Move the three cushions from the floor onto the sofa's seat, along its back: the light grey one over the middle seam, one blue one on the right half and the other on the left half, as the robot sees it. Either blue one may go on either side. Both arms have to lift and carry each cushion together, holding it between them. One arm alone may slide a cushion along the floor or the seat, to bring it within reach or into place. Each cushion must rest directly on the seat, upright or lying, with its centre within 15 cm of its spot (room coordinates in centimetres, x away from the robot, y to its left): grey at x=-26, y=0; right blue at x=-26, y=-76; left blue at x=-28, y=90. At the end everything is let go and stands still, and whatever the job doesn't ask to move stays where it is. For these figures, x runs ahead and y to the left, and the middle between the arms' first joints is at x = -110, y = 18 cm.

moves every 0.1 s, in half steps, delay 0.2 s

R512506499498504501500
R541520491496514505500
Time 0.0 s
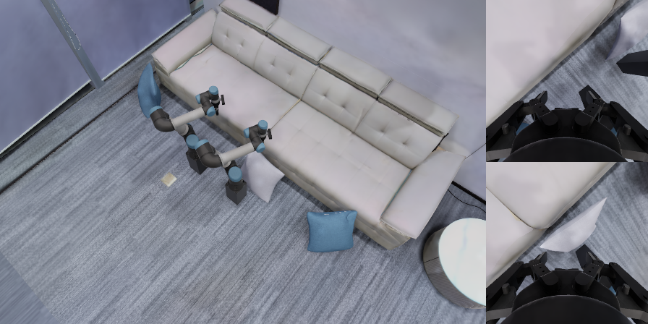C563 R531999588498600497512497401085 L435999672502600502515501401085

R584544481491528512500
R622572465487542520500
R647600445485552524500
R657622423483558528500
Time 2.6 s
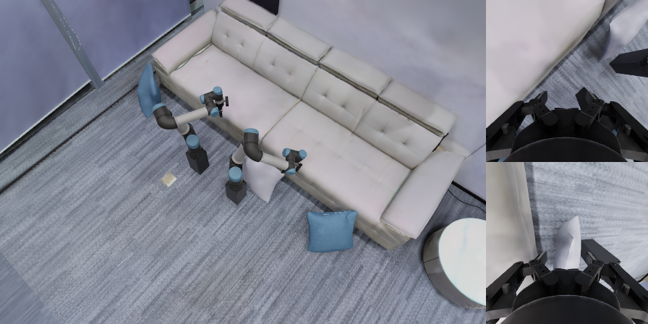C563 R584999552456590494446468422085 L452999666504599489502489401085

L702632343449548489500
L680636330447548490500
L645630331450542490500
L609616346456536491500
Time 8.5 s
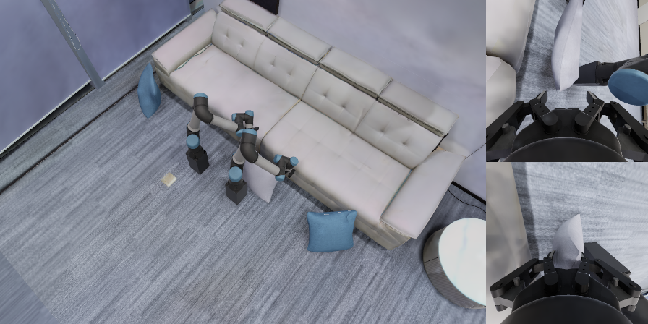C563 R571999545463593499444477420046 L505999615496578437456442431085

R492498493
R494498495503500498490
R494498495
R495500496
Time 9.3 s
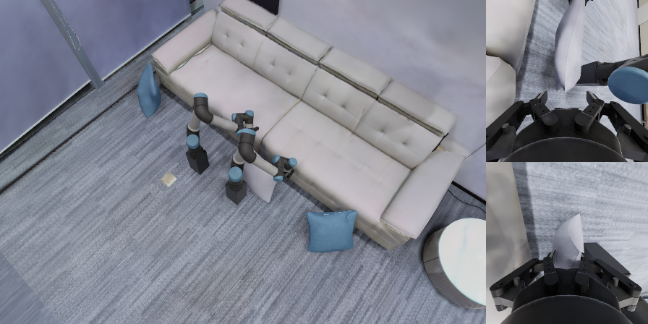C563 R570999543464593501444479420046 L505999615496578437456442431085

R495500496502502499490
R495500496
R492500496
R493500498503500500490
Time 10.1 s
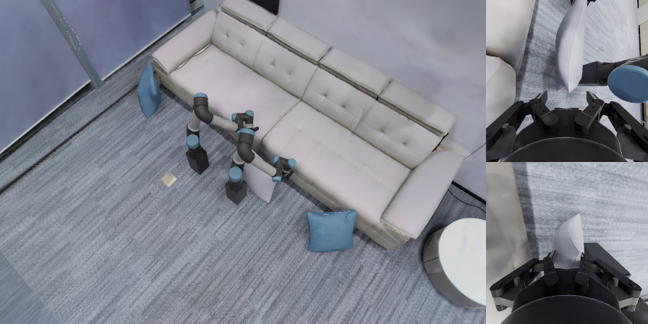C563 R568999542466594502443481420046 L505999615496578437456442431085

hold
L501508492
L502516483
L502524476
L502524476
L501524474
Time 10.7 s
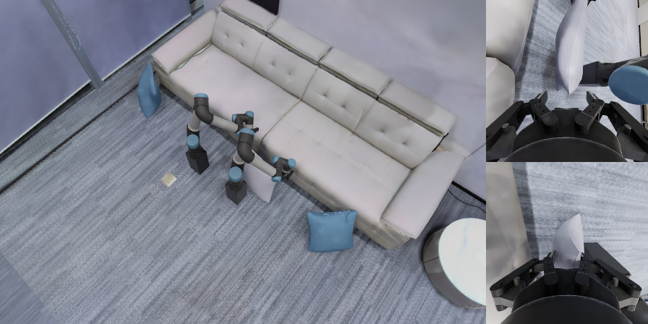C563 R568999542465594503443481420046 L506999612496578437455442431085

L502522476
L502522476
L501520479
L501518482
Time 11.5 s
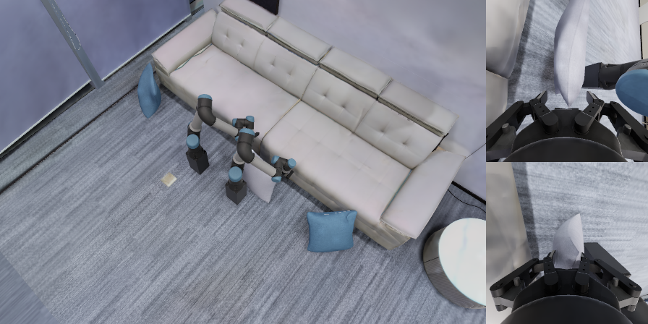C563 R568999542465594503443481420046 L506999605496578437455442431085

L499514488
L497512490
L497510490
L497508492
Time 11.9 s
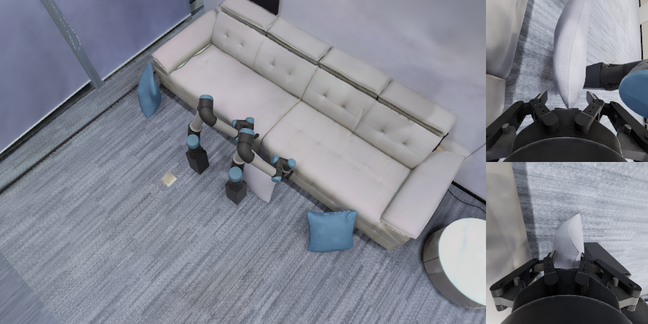C563 R568999542465594503443481420046 L506999603496578437455442431085

L498508494
L498508494
L498508494
L498508494
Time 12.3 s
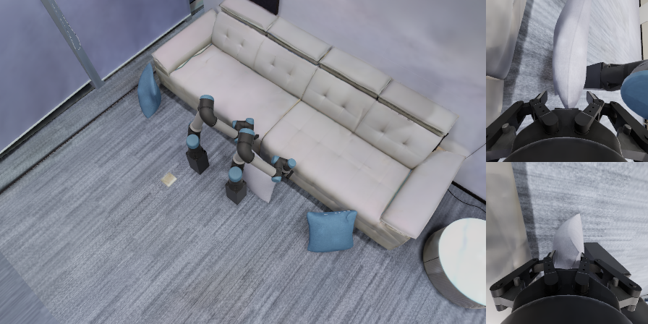C563 R568999542465594503443481420046 L506999602496578437455442431085

L498506494
L498506494
L499504496
L498506497
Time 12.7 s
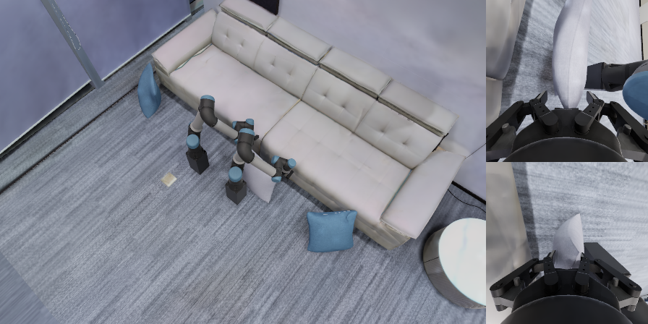C563 R568999542465594503443481420046 L506999601496578437455442431085

L498504497
L498504494
L499504496
L499504496
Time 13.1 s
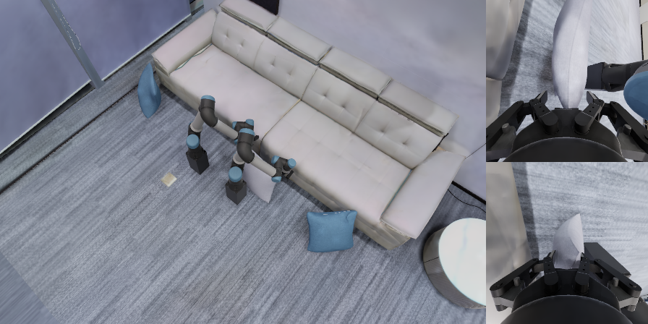C563 R568999542465594503443481420046 L506999601496578437456442431085

L498504497498502501488
L498504497498502501488
L499504498500500500476
L500500500500500500487
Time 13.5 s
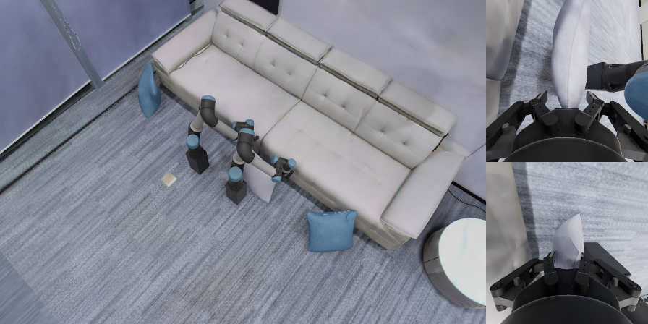C563 R568999542465594503443481420046 L506999600495577437455442432074

L500498500500500500479
L500496500499500498490
L501496502499500498482
L501496502499500498490
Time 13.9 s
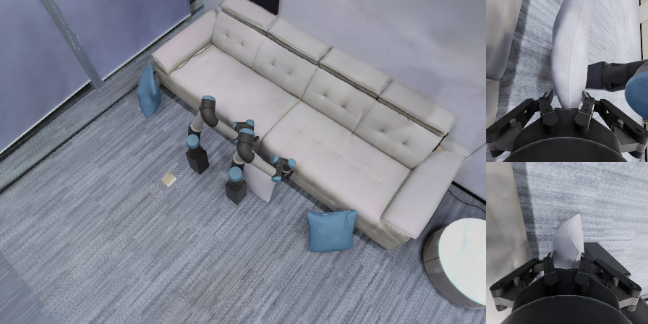C563 R568999542465594503443481420046 L506999600496578437455442432053

L500496503500500500480
L501496502500500500481
L501496502500500500460
L501496502500500500460
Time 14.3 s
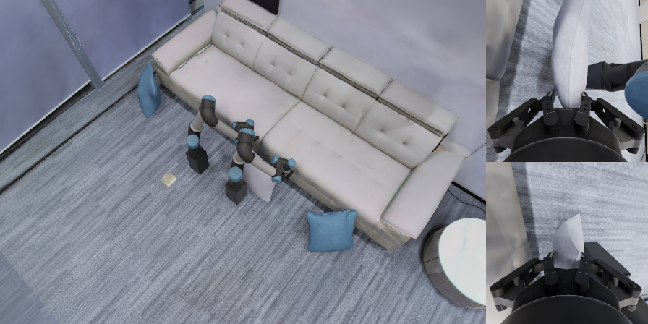C563 R568999542465594503443481420046 L506999600496577437455442432050

L501496502499500498460
hold
hold
hold
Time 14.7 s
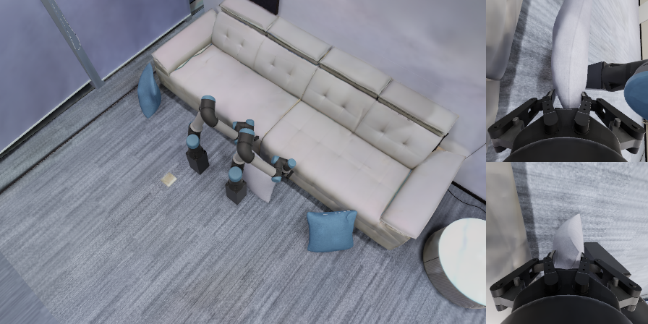C563 R568999542465594503443481420046 L506999600496577437455442432050

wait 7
R503464510500498497490 L499464508502498499490
R503428523502498496490 L496430518503498498490
R503390533504498495490 L495394529505498496490
R501382537505498496490 L494384532505498496490
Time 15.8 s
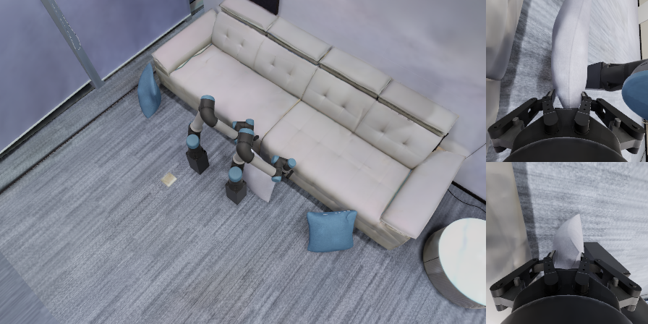C563 R568999544466594503444482419046 L506999602497578437455443432050

R502374539504498495490 L495376534505496496490
R503374540504496495490 L494378532505496496490
R503374540504496495490 L495380534505496496490
R502374542506496495490 L494380532505498496490
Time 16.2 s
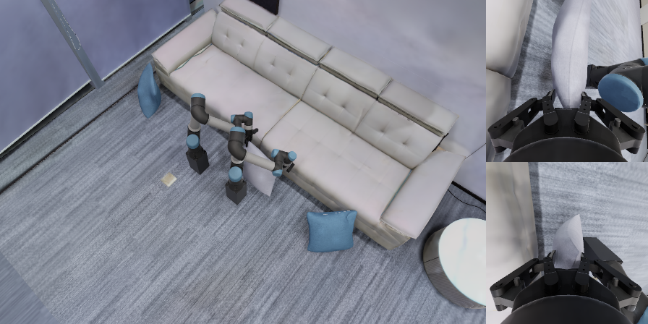C563 R568999550468595505444485418046 L505999607500579439455445429050

R500374540505498494490 L495378534506498495490
R500374540504498495490 L495378534506498495490
R500374540504498495490 L495378534504496495490
R500374540505496496490 L495378534504496495490
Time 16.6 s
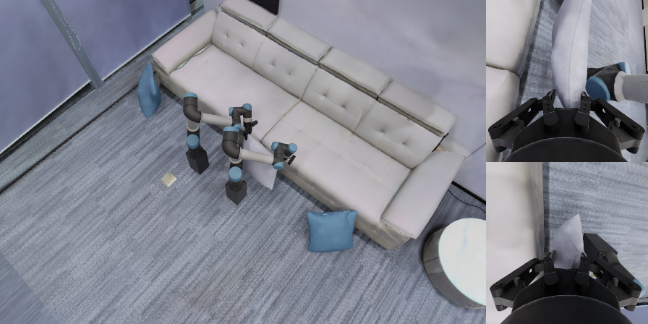C563 R568999557471595507445490417046 L504999613503581442455449427050

R499374541506496495490 L494378535505496496490
R499374541505496496490 L494380535505498496490
R499374541504498495490 L494380535505498496490
R499376541504498495490 L495380534506498495490
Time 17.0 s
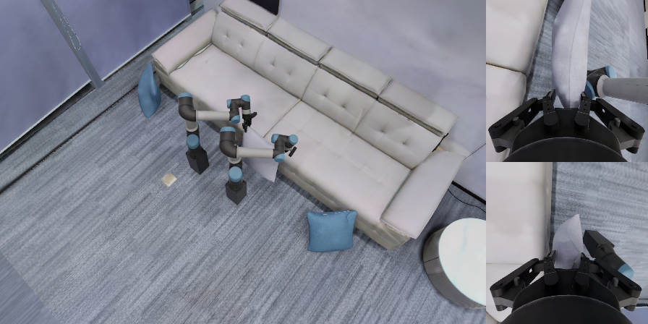C563 R568999564473596509447493415046 L503999619506582444455452425049

R500378543508498491490 L495380536510496493490
R500380546513496490490 L496380538513496490490
R502382552519496485490 L497384542518496484490
R502384556525496481490 L498388547525498481490
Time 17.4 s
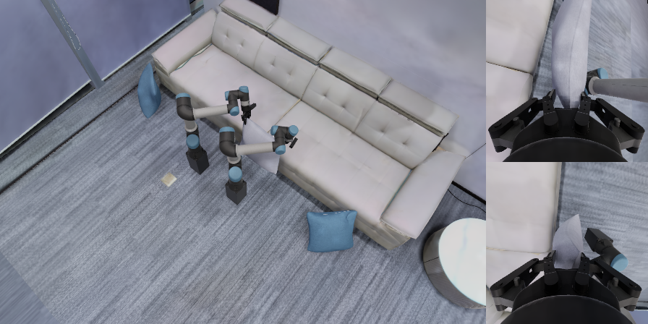C563 R568999572478597513448500415046 L502999625511585448454458422049

R504406555532498476490 L500410546531498474490
R503426550533498475490 L502428542533498475490
R504452542534498472490 L502456536534498472490
R505466539534498472490 L505470534535500473490
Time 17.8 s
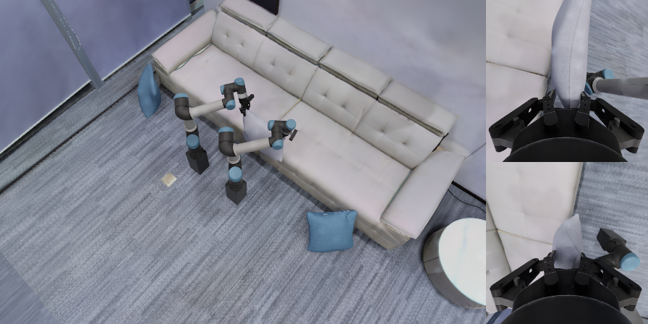C563 R569999581491595530451522416046 L502999633524590463451479416048

R507482535534500472490 L507486532535500473490
R508490534533500475490 L509492531533500475490
R505496524522500483490 L507500520522500483490
R504502522519500485490 L507506520519500485490
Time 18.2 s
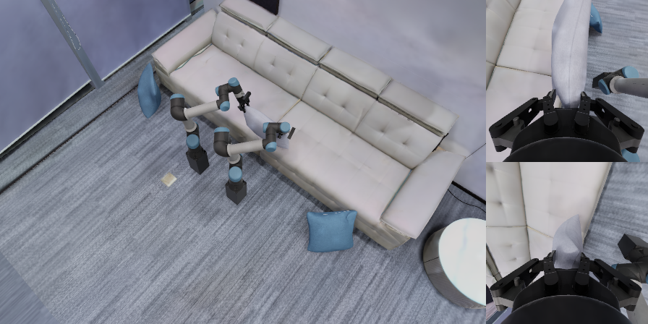C563 R571999588507587549457547423046 L502999640540590483450506414048

R507506525517500487490 L510512523517500487490
R509512531522500483490 L512518529522500483490
R507508522516500488490 L510512520516500488490
R506510518513500490490 L509516516513500490490
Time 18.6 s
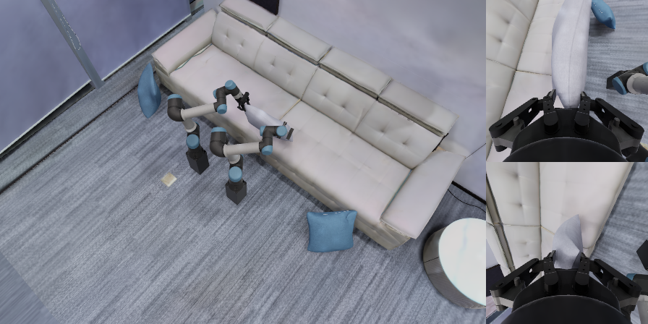C563 R572999593515579559462560430046 L504999644549587494451522415048

R507512520513500490490 L509518518511502492490
R508518524514500489490 L513524523513502490490
R508518527514500489490 L512524526514500489490
R507518525514500489490 L513524523514500489490
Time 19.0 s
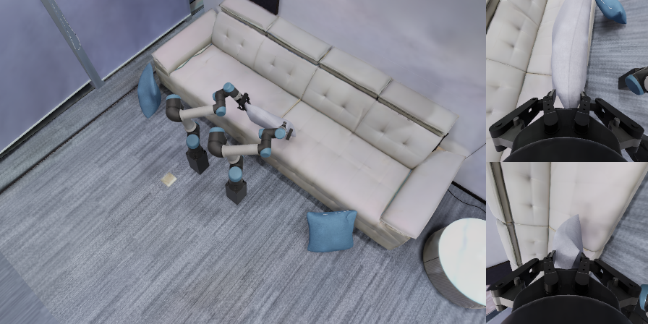C563 R574999597520573566466568435046 L505999648554584501452531418048

R505512519510500493490 L508518517510500493490
R505512516508500494490 L509518516506500495490
R506514518508500494490 L509520516506500495490
R507522522510500493490 L511528522510500493490
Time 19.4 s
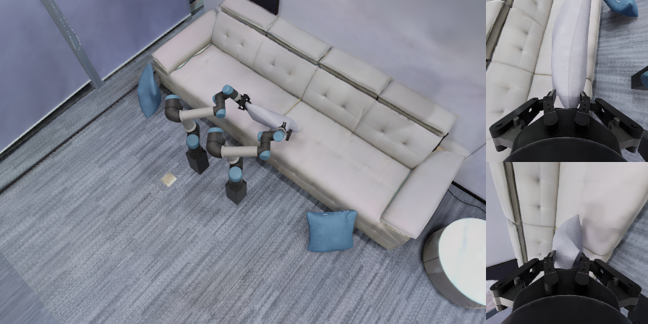C563 R575999600524567570470573439046 L506999651559581506454539420047

R505522524510500493490 L513528523511500494490
R507522525510500493490 L511528524508500494490
R507520525510500493490 L511528524508500494490
R507520525510498493490 L511530524510500493490
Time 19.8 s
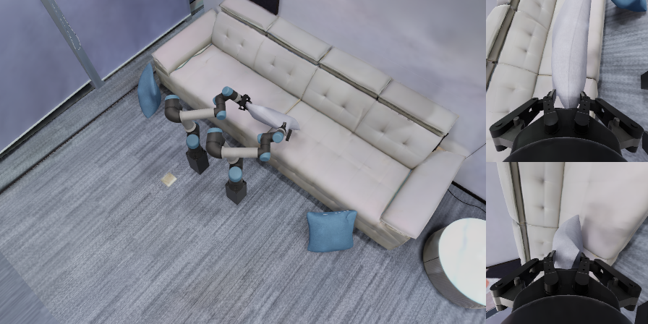C563 R577999603527562573473578444046 L508999655562578510456546423047

R505516519508498494490 L510526520509500496490
R505520519506498495490 L511526517508500497490
R505522519506500495490 L512528519506500498490
R507526522506500495490 L511532522505500496490
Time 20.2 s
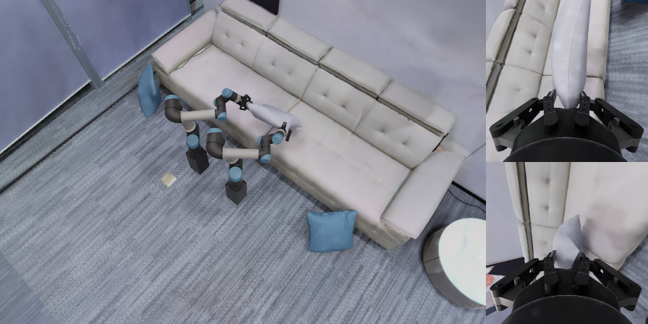C563 R578999607529557576477582448046 L510999658566574514457551425047

R507524522508500497490 L511532522506500495490
R507524522506500495490 L511532522506500495490
R507526522506500495490 L514532522508500497490
R505526524506500495490 L513534523506500498490
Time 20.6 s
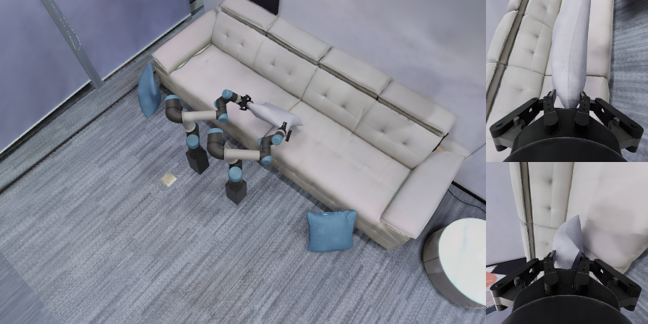C563 R580999610531554578479584451046 L511999662568571516459556427047

R506524521508498497490 L511532522506500498490
R504524522508498497490 L510532520505500496490
R506524521506498495490 L512532519505500496490
R504526522506500495490 L511534522505498496490
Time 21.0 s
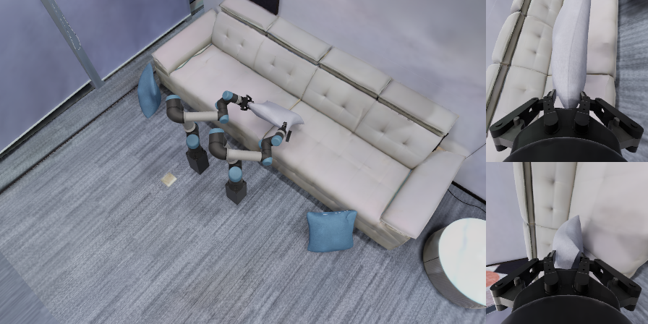C563 R582999614533549580481587454046 L513999666570569519460559430047

R506526521506500495490 L513534520506498498490
R504526522508500497490 L511534522508500497490
R504526522508498497490 L510534520508500497490
R504526522508498497490 L510534520505500496490
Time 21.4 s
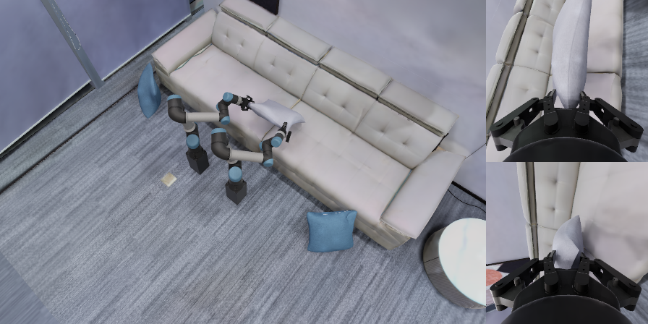C563 R583999617535545582484589457046 L515999669572566521463563432046

R504524522505498496490 L512534519503500498490
R504524522505500496490 L510534520505500496490
R503526520505500496490 L510534520506500498490
R503528520506500495490 L509536518508500497490
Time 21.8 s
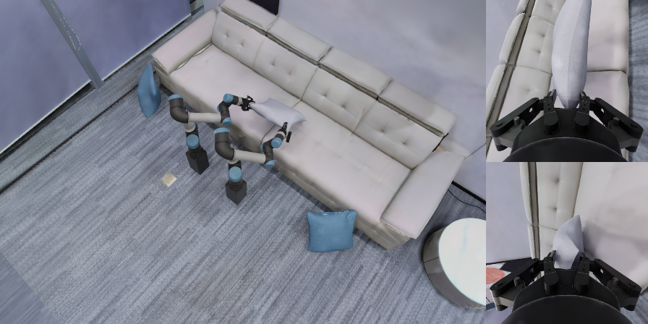C563 R585999620536542583487591460046 L517999673574563523464566434046

R503528520506498495490 L510536520505500496490
R503528523506498495490 L510536520505500496490
R504528522508498497490 L510534520505500496490
R504526522508500497490 L510534520508500497490
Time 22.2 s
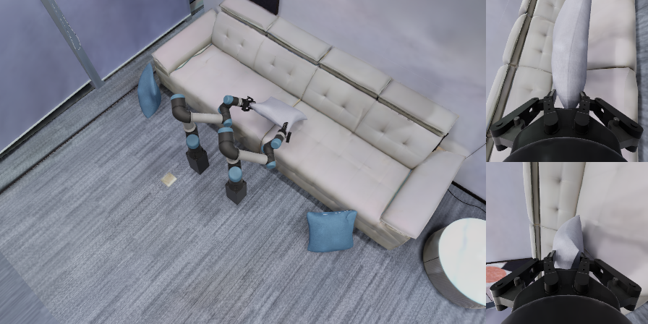C563 R586999623538537585490593464046 L518999676576560525466570437046

R503524520506500498490 L511532517505500496490
R500526520505500496490 L509534518506500498490
R500528520505498496490 L508536517505500496490
R500530520506498495490 L508538517508500497490
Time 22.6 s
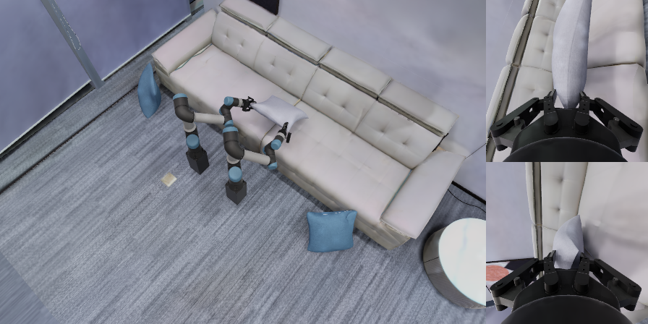C563 R588999627539533586492594467046 L520999680578557528468573439045

R501528522506498495490 L508536517505500496490
R501528522506500495490 L508536517505500496490
R500528523506498495490 L508536517505502496490
R500530520506498495490 L508536517506502495490
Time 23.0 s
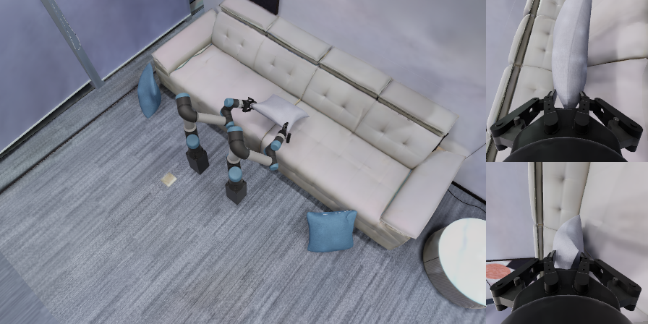C563 R589999630540528587495596471046 L521999683579553530471576442045

R499528518508498497490 L507534515506502498490
R497528520506500495490 L505536514505500496490
R496528518506500495490 L503536513505500496490
R496530518506498495490 L503540513506500495490
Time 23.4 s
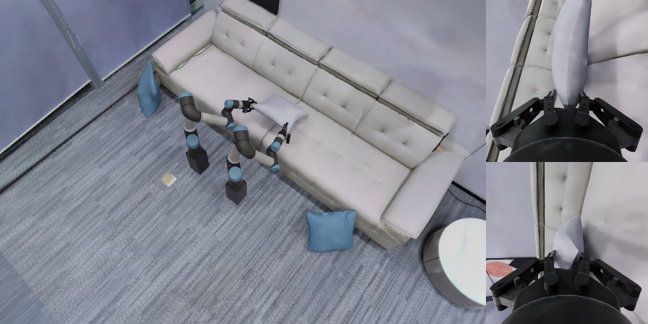C563 R590999632541524588498597475046 L522999686581550531472579446045

R495530516506498495490 L501538512506500495490
R495530516506498495490 L503538513506500495490
R493530518506498495490 L503538513506500495490
R495530519506498495490 L503538513506500495490
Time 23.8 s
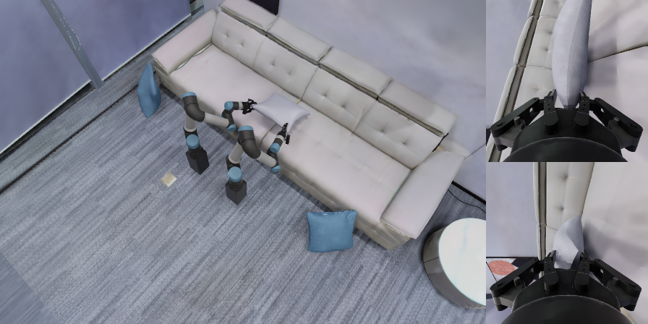C563 R590999635542519589501598479046 L522999688583545533476582449045

R495528516506498495490 L501536512505500496490
R495528514506498495490 L502536509505500496490
R496530511505498496490 L502538506
R495532514505498496490 L502540506505500496490
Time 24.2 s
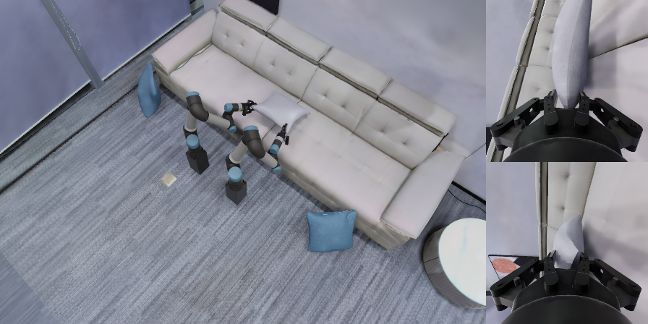C563 R590999637543514589504598483046 L522999691584541535478585452045

R495532514 L502540506
R497532512505498496490 L501540504505500496490
R496532511505498496490 L502540503
R496532511506498495490 L502540503505500496490
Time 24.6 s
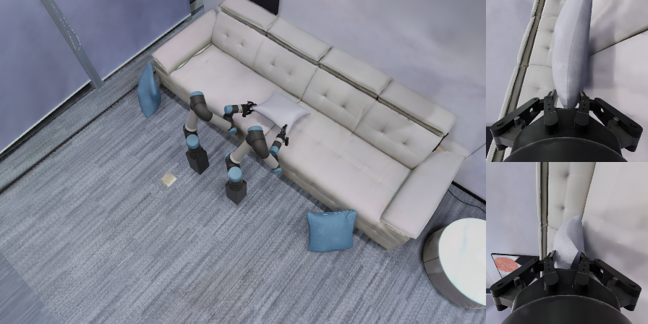C563 R590999638543511590506599485046 L523999692585538536480587454045

R496530511 L504538505
R496526511503498498490 L502534503503500498490
R496522508 L503532500
R496518505503498498490 L502526499503502500490
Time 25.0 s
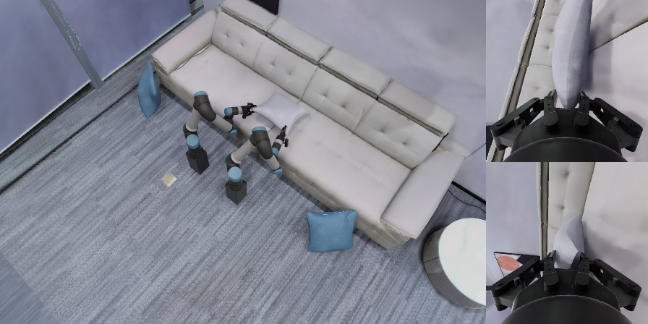C563 R590999639543507590509599488046 L523999693586536537482588456045

R496516505 L503524498
R496512505 L503520498
R496508505 L503518498500500500490
R495504504500500500540 L502512496500500500540
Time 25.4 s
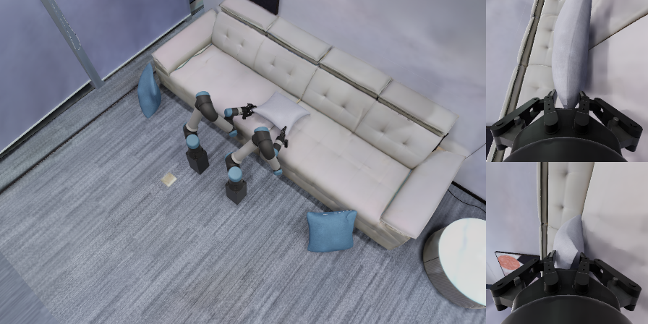C563 R591999640543506590510599489046 L523999694586535537482589458045

R494502505500500500540 L500510497500500500540
R495500504500498500540 L502508496498500501540
R495500504500498500533 L502508496498500501532
R497500502500498500522 L500508497498500501520
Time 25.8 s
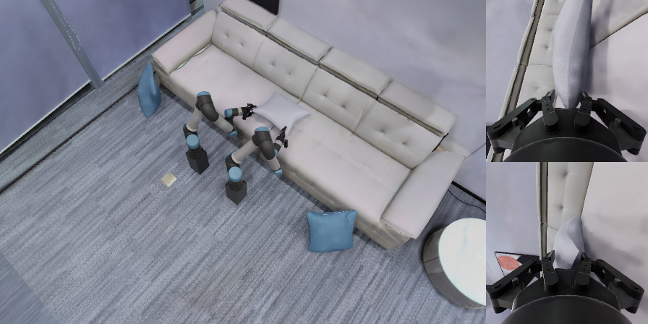C563 R590999640543506590510599489063 L523999694586534537483589458065

R498502501500500500511 L500506500500500500507
L500504500
hold
hold
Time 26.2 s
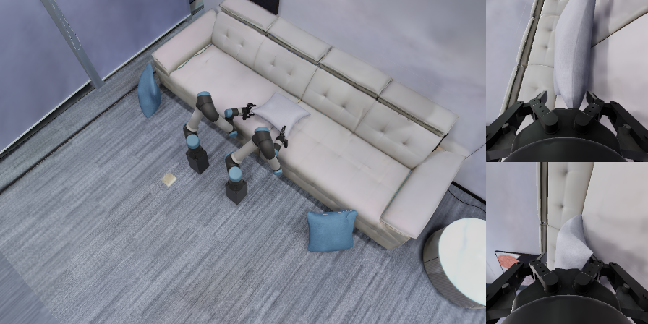C563 R590999640543506590510599489085 L523999693586534537483589458085

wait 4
R494498489 L489496496
R490498480 L478492491
R485496471 L470488487
R487496470 L472486486
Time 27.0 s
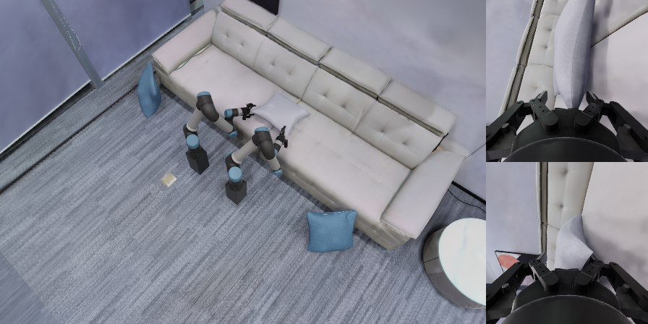C563 R589999639543506590509599489085 L522999693586535537482589458085

R487494470 L473484488
R488490471 L475480487
R488484471 L477476487501500502500
R488482471499500498500 L478474484
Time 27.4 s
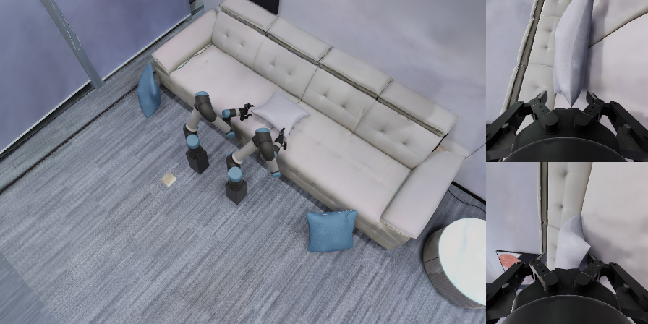C563 R586999634542506590509599489085 L517999691586535537482589458085

R487480473497500500500 L479474486
R487482473 L476476485498502501500
R487480473497502500500 L477476487
R491484474 L480478487
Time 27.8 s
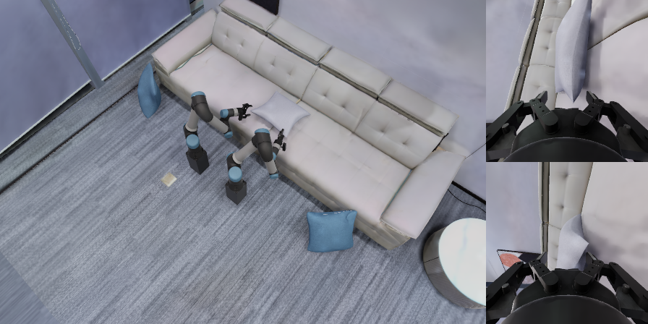C563 R584999630542507590509599488085 L513999688586536537481589458085

R480458465493502498500 L470454477501500504500
R472434453489500498500 L460428465500500510500
R462410444486500498500 L452404456500502513500
R462410444487500500500 L452404456500502513500
